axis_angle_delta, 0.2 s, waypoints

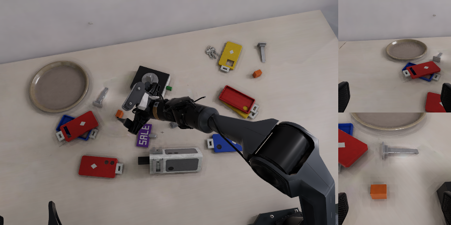R 442 65 74, 49 63 -60, 80 -59 4, 98. L 179 316 192, 97 8 -23, 5 -99 -10, 100. Camera 116 11 764, 37 -8 -92, -21 -98 0

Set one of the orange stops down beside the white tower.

right position: -1.3 0.3 -1.9; rotation: -0.30 0.76 0.58 3.3; gripper: 10.0
